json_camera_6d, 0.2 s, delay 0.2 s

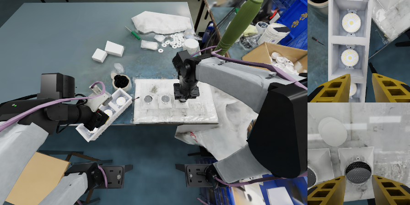R 145 -28 568, 10 32 94, 99 -5 -9, 37. L -209 47 465, 19 10 98, 81 54 -21, 31. Camera 556, 0 -44 -90
{"right": {"position": [0.145, -0.028, 0.568], "rotation": [-0.024, -0.946, 0.322, 0.995, -0.055, -0.088], "gripper": 0.037}, "left": {"position": [-0.209, 0.047, 0.465], "rotation": [0.549, -0.836, -0.023, 0.814, 0.540, -0.214], "gripper": 0.031}}

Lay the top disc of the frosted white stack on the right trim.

{"right": {"position": [0.146, -0.034, 0.562], "rotation": [-0.021, -0.966, 0.258, 0.997, -0.039, -0.067], "gripper": 0.033}, "left": {"position": [-0.199, 0.056, 0.478], "rotation": [0.608, -0.791, -0.063, 0.760, 0.604, -0.241], "gripper": 0.031}}
